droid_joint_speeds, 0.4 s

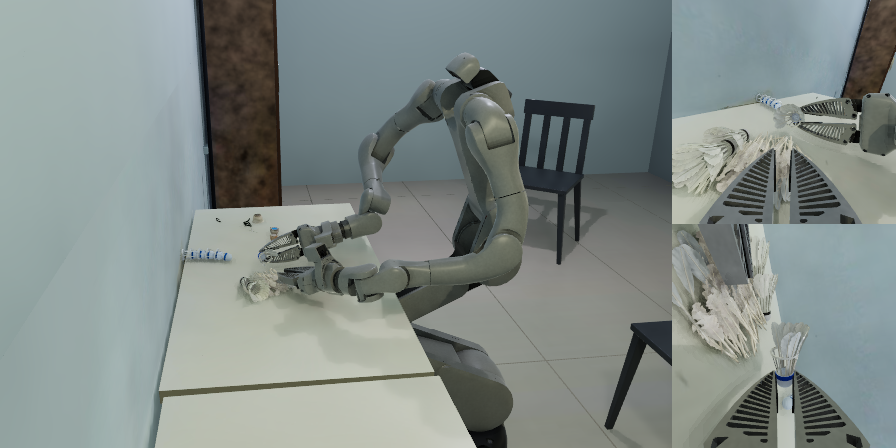R joints -30 -44 -97 -119 15 -61 -56, 564 -60 48, 96 15 -22, 25 -18 95, 20. L joints 85 22 0 -102 -15 11 -48, 510 66 40, 59 -77 -26, -77 -63 12, 19. Camera 543 1784 816, -10 -93 -34, -99 10 0

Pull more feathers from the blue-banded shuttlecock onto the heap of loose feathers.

[0.00, 0.00, 0.01, 0.00, -0.01, 0.00, 0.01, 1.00, 0.03, -0.02, -0.05, -0.38, -0.14, 0.60, 0.13, 0.83]
